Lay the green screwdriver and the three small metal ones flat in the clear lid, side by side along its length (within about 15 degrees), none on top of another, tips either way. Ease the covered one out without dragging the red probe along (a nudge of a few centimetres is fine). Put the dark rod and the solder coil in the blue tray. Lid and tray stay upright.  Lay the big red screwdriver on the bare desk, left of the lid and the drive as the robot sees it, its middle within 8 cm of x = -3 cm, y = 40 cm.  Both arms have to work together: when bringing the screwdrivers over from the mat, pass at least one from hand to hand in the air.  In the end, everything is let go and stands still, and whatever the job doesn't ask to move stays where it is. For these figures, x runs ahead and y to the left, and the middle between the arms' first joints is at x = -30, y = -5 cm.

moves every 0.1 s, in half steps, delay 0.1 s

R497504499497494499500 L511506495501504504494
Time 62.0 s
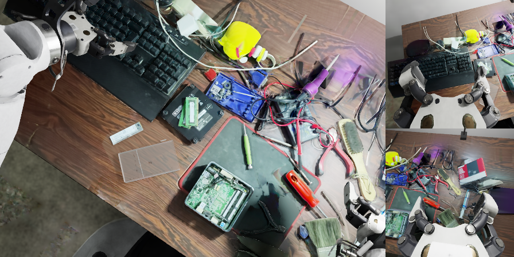C577 R591682262533559573591501458120e539675150 L467673344560556557568503426120e405668241

R493508500495490496500 L522514492501508509494
R491518497491482494488 L540524484503516515484
R482526495487472492488 L554534480504520519487
R491520494491482494492 L540524484504514512492
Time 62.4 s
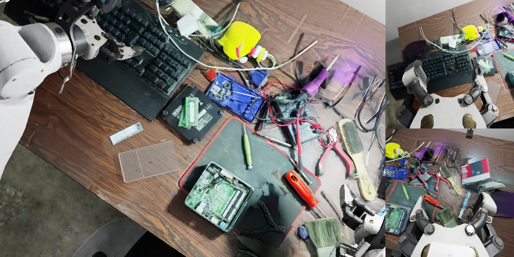C577 R589685262527562574595497468113e541675149 L473676342559560554562510422107e405668242

R491520494492484496490 L540524484504516512485
R483524497488476494491 L548532481504520519486
R488520496489480495494 L545526484503516515491
R488518496489480495489 L545526484503516515484
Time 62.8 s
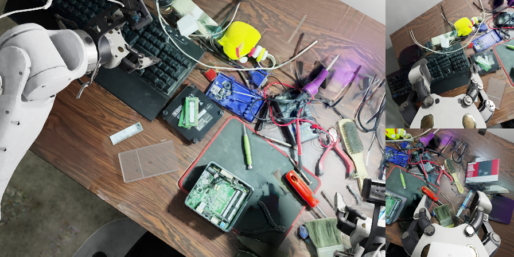C577 R586689261519566573598491483101e546673146 L482682339558565549550518416090e406668245

R483524497487474492490 L552534481504520519485
R488520496490480492494 L544526482503518515491
R488520496491480494490 L543526485503518515484
R483524497488472494491 L549532483504520519486
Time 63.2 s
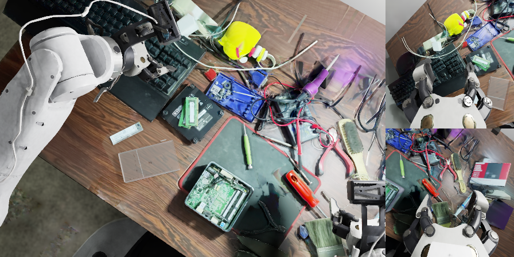C577 R583693260511570570599486499090e551671145 L491687335557570543537525411073e408668250

R489518498489480495494 L544526482503516515491
R491518497491480494490 L545526484503516515484
R483524497488474494491 L552534481504520519485
R488520496491480494494 L546526483503516515491
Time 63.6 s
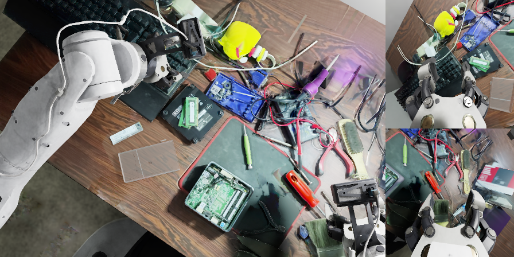C577 R580697259502575566597483517077e556669145 L500693332553576538523531408053e413667255

R487518499490480492490 L546526483503516515485
R483524497487474492491 L552532481504520519486
R488518496491480494494e534484503 L545526481502516513491
R488518496491480494490e534482503 L545526484503516515484
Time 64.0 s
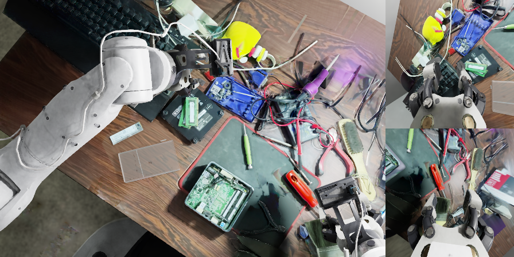C577 R576701258495580560592480534066e561668146 L509699329548581534507535407035e419666260

R485524496487474492490 L551534482504520519486e536486534
R489518498489480495494 L545524481503518515491e527486532
R492514498492482496490 L535522488504514512493
R491516497491482494491e533480506 L534524489502514513494
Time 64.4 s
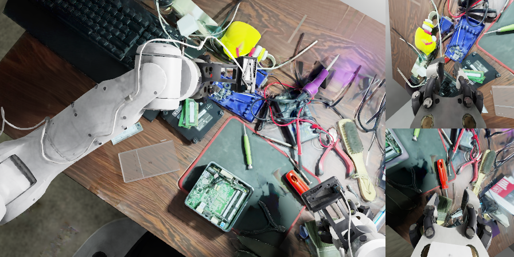C577 R573705258490584553585479549055e566665148 L518705325543585531493537407020e425664264

R491516497492484496494e538476505 L536524485502514513500
R494512499495486496500 L528518491502510510500
R497508499496492498500 L517512493502506506500e508486522
R497506499496494498495 L514508495501506504500e503486522
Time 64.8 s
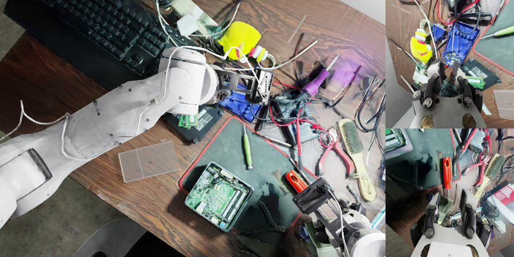C577 R572708257487587548578479559048e572662149 L524709323539588528482537409015e431663267

R496504498498494497495e524482500 L510508500502506506500
R496504498499496498500e527478501 L510510498502504506500
R499504498496494498500 L513508494502504503500
R497504499497494499500 L511508495501504504500
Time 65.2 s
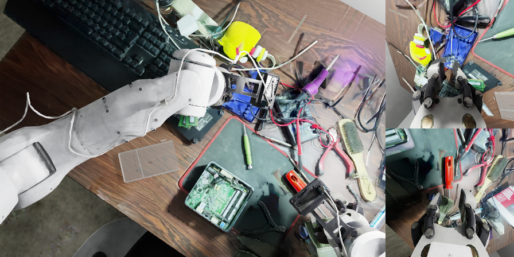C577 R571709257486588546576479562044e575659149 L526710322536589528478538410015e433661270

R500504500499496498500 L511508495501506504500e507488517
R497506499499496498500 L511508495501504504500e504486519
Re516486501 L503506501
Re516486501
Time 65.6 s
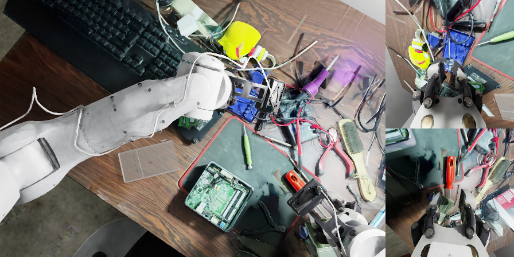C577 R570709257486588545574480564044e575659150 L528712321535589527475537411015e434659272

hold
hold
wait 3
R497520509 L506516505
R495536518 L511530509
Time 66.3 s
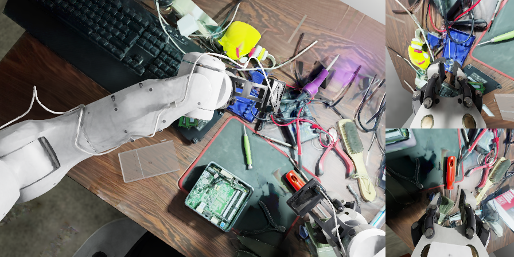C577 R571710257486588545574479564044e577658151 L528713322535590528475537411015e435659272

R491536516 L513530505
R492528513 L512524504
R494524512e505498514 L512520504
R494522512e508496512 L511518505
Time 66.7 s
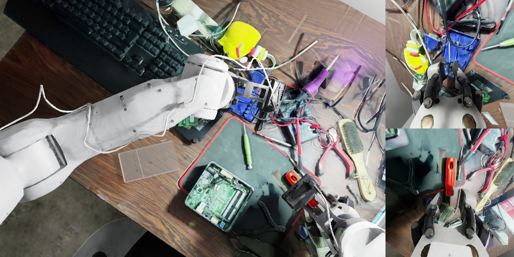C577 R569716260486588545574480564044e575660153 L530718323534590528475537411015e437658273

R500518507 L511514502
R501510504 L507508500
R496508505 L507506500
R497508507 L508508502
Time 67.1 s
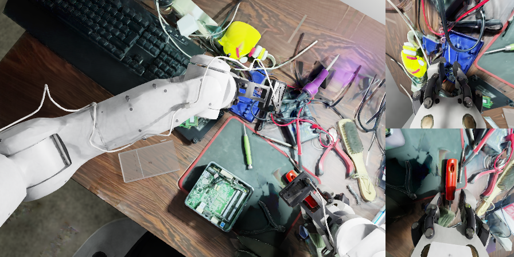C577 R569720261486589544574480564044e576660155 L531721324534590528475537411015e438658273

R496512505 L510510500
R496508505 L508506497
R496506505e509494506 L506506498
R497506507e510492508 L507508500
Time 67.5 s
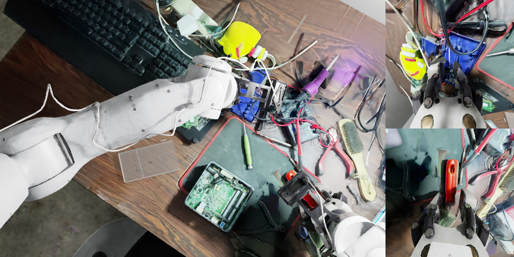C577 R569721262486588544574480564044e575660156 L532723325534590528475537411015e439658273

R501506502499500498460 L506506498500500500485
R502504499499502498460 L502506496500500500485
R502500499500502500469 L502504496500500500494
R500500500500500500476 L501502494
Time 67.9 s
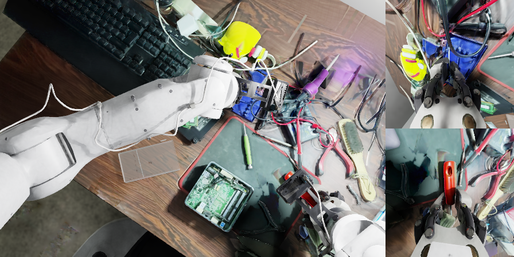C577 R569722263486589544574480564024e576659156 L532723325535589528475538411002e440657273

R499500498500500500476 L501502494
R500500500500500500476 L501502494
L502502496
L502502496
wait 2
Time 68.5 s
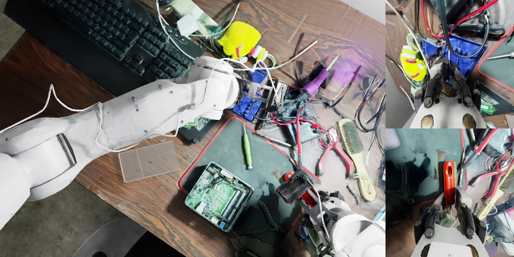C577 R569722263486589544574480564024e576659156 L533723325535589528475538411002e440658273

hold
R490496510502498503490 L499490498
R479490519506498505490 L499478498
R465488534507496507490 L498456501
R457490544506496505490 L497438507
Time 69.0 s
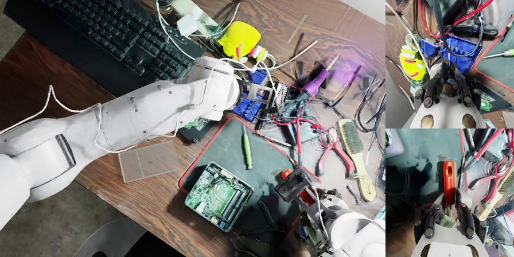C577 R566721265484587546574480564024e576660158 L532721324534590527475537410002e440658273

R454492549505494504490 L484436494499496498498
R453492547504494502490 L470440482494490499498
R462468536499500498490 L463452475493488497498
R468444527493506493490 L463460475495488496498
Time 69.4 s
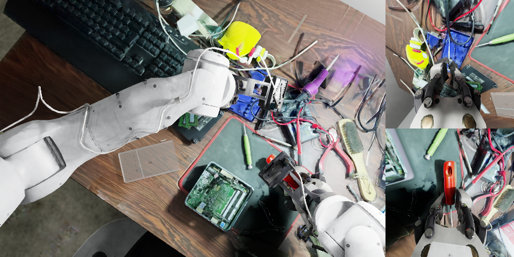C577 R558720273481586547573480566024e573663165 L528711320532591525478533408002e436659272

R475444524495504493490 L469474483496492498498e466500504
R470454520505490497490 L465480478494492499498e460498506
R470462513509480496490 L451482471494488502498
R468468510514470495490 L448488460493488500498
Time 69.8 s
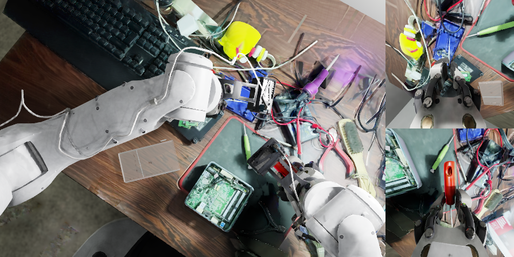C577 R553711277483588545570478568024e572663170 L520707314531592523486528405002e429661271

R472476505517466496490e529478490 L447492462493488497498
R474482501517466496490e534474489 L444494461492488498498e436496498
R475482503517466496490 L444496461492486498498e434486507
R472482502517466496490 L443496464494488502498
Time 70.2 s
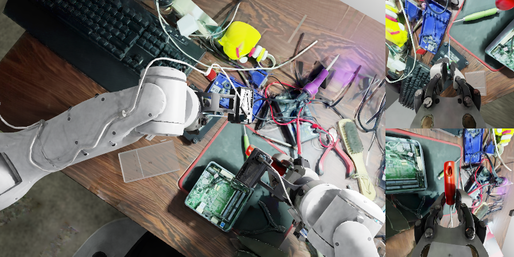C577 R546706278474582550552468579024e577660169 L509706305530594519495521402002e418662267

R472482502517466496490 L443498457493490500498
R472482502517466496490e538462503 L444496458493488500498
R472482502517466496490e543454506 L443496459493488500498e434472507
R478482500515466494490 L445496460492488498498e431462516
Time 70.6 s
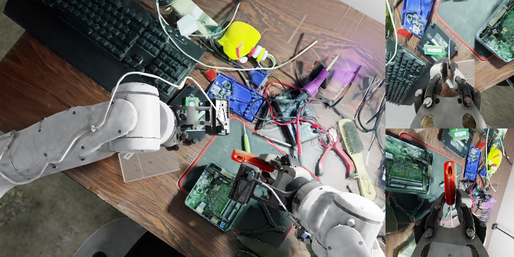C577 R540702278462577552530457585024e581655168 L498707296528595515504515401002e407661264

R475482503515466497490 L441496463494488502498
R475484503515468497490 L446502457493488500498
R475484503515468494490e532456522 L447506459493488500498e440464500
R474484501517466496490e534448525 L451520464490488500498e443458505
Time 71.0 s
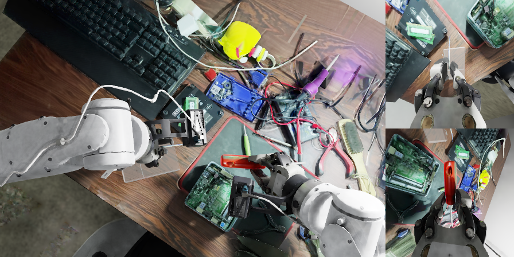C577 R533699279451571550508446584024e585650170 L487707287527596512513508401002e394655264

R481484504515466494490 L454530469491490501498
R490492502509480496490 L472522481496494501498
R486490505509482496490 L481522486496494501498
R480488502510476498490e513472523 L482524491497492499498e483480507
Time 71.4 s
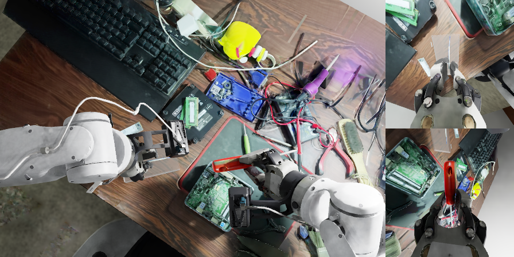C577 R530696279444569546490439579024e590643174 L480713281526596507520502402002e386650263

R481488504509480499490e513468523 L480526492498492501498e484478511
R485490503510480498490 L486524497
R482488503510478498490 L496520501500498500498
R485490503510480498490 L494518502
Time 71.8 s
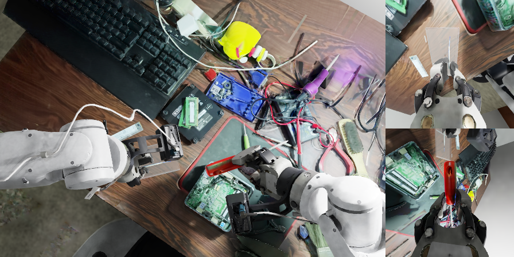C577 R526694279438566542478434572024e592639178 L477718279525597507524500403002e384648263

R491492504506488498490 L498510501
R494496502503492498490 L499510503
R491494501504492499490 L502510503e502494513
R491494501504494499490 L501512502e502492513
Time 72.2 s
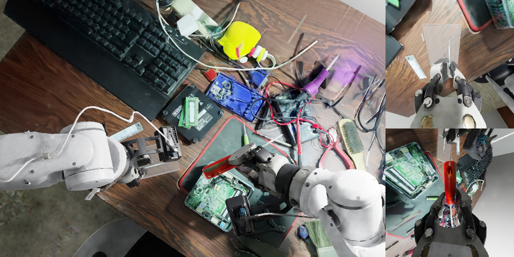C577 R524693279435565539471431566024e592637181 L476721278525597506524500403002e384648263

R494496502503494501490 L500510507
R491494501503492501490e504486512 L500510507
R494496502e504488509 L500504507500500500514
L502500506500500500506
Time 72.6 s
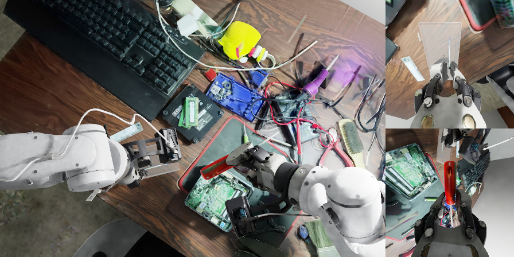C577 R523692279433564538468430564024e592636182 L476723278525597506524500403003e384647264

L501500504
L502496503
L502496503
L502496503
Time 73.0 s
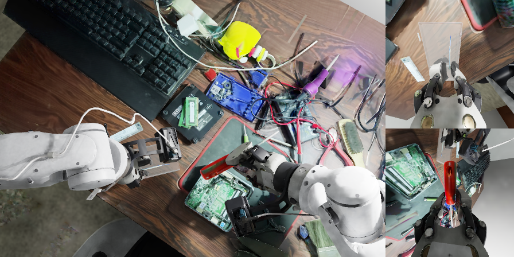C577 R523692279433565537468430564024e592635182 L476724278525597506525499403006e384647264

L502496503
L502498503
hold
hold
hold
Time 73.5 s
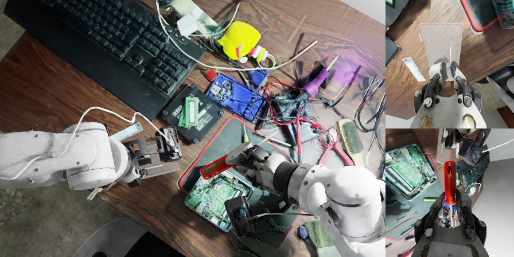C577 R522692279433564537468430564024e592635182 L476723279525597506524500403006e384647264

hold
L502476499
L503452501
L518438505489498495505
L529438504478496493505
L540444512473494492510
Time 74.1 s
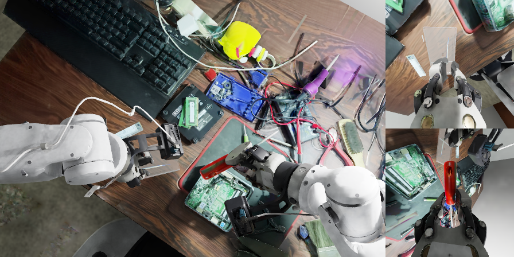C577 R522692279433564537468430564024e592635182 L478715277526597500525493403008e385646267

L547450511469492490508e531496537
L548454513469492490511e531490542
L543456516470492492508
L545456513468492493511
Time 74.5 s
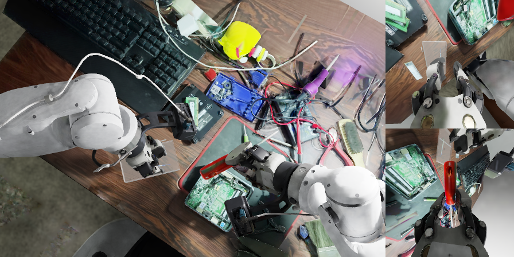C577 R522692279433564537468430564024e592635182 L487704277532592478528469409021e390646273

L547454511467492491508
L548454510467492491512e535488537
L547456511465492492508e533480540
L542460515467492494511
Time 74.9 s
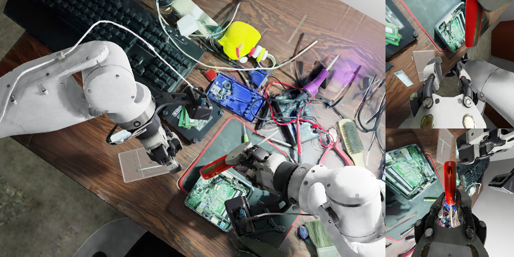C577 R522692279433564537468430564024e592635182 L496695278539581457529445422035e398647277

L545460508467492491508
L543468502470494492511
L538478498470494492507e526490521
L534496489482496495500e516482523
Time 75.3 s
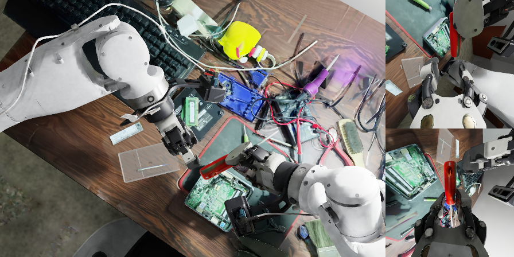C577 R522692279433564537468430564024e592635182 L505688278546567441529426439047e405647281

L522516490
L520514484
L515508490
L512508492e501482516
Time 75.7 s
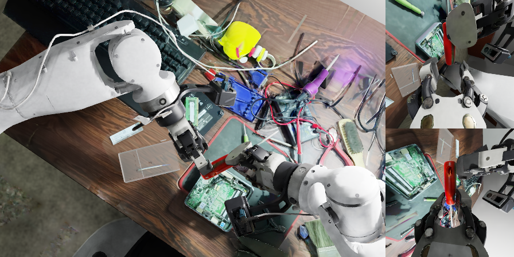C577 R522692279433564537468430564024e592635182 L509689275547564439529424442049e408646283

L510512493e498478518
L503514493
L504510492
L505510494
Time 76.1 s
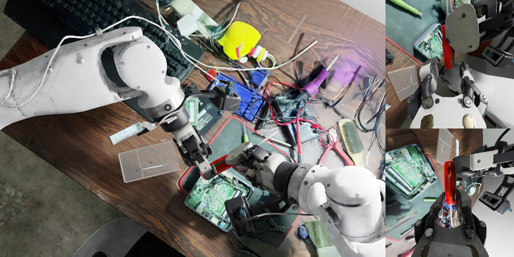C577 R522692279433564537468430564024e592635182 L511691273547564439529424442049e409644285

L508510490e503490508
L506510491e502488510
L500506500501500502460
L499502503500498500460
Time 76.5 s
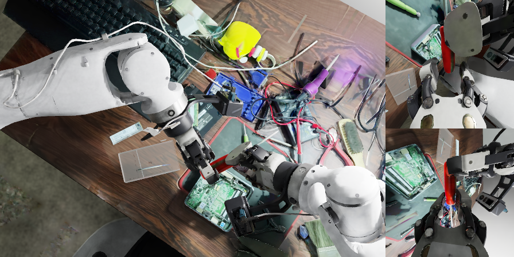C577 R522692279433564537468430564024e592635182 L513692271546564439529424442043e409643286

L499500503500498500463
L501500502500500500475
L501500502500500500475
L501500502500500500475
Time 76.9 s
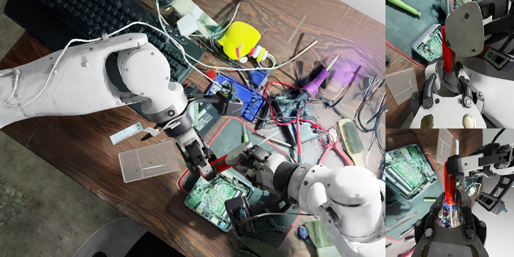C577 R522692279433564537468430563024e592635182 L513693271546564439529424442025e409643286

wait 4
R500500500500500500520
R500500500500500500520
R500500500500500500517
hold
hold
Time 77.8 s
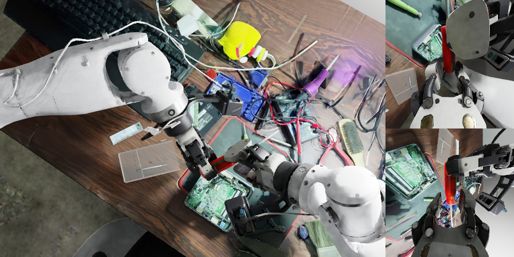C577 R523692279433564537468430563042e592635182 L513693272546564439529424442025e409642286

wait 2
R508494494
R518486490
R539476485 L488502504
R551468482 L474502508504502502490
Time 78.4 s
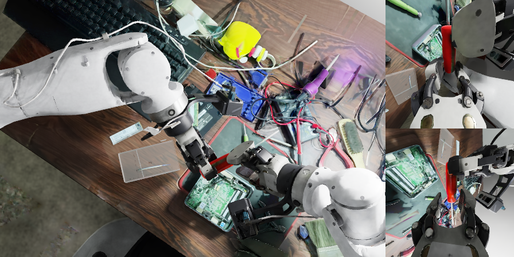C577 R524691278433564537468430564042e593634181 L512693272546564439529424442025e409642287

R549482486493514497500 L450506520509504503490e464470508
R539496493486524497500 L435510526514506503490e454462507
R520500494490518500500 L449508521512504504490
R520506498490518500494 L449508518511506505490
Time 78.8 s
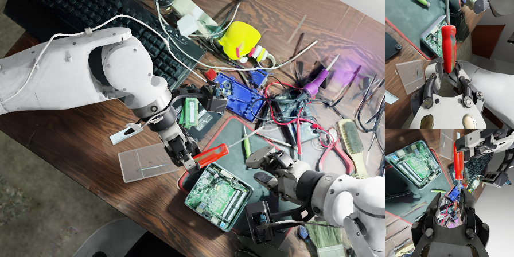C577 R533688275437567539474434571042e595632175 L503694275544569442528428437025e402637287

R525512497487522499494 L439508520512508504490
R522512497487522499500e504488492 L435512526513506505490
R522512497487522499500e507486495 L434510524513506505490
R527516496485522496500 L429510525515506504490
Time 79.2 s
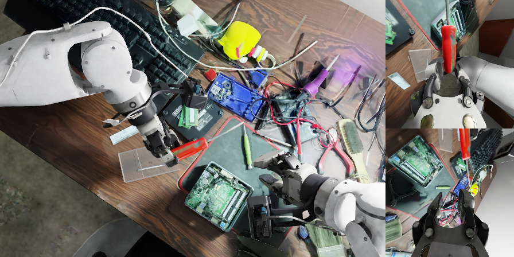C577 R537690275443571542485441579037e596632173 L492696280540575446527435429025e395633287

R525516497486520497500 L434510524512506504490
R522514500487522499493 L435508523512506504490
R525516497486524497493e506488501 L432508525515506504490
R522514497487520499500e506480505 L437508524513506505490
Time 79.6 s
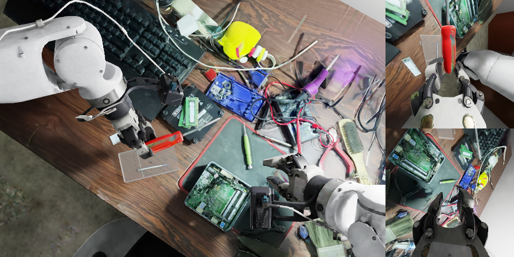C577 R541693275451576543498450587033e596632173 L479697284535580452525443422025e387627285

R525514497486520497500 L435510523512506504490
R529516500486524497500 L432510525515506504490
R523516498486522497500 L434510524513504505490
R522514500487522499493 L437508522512506504490
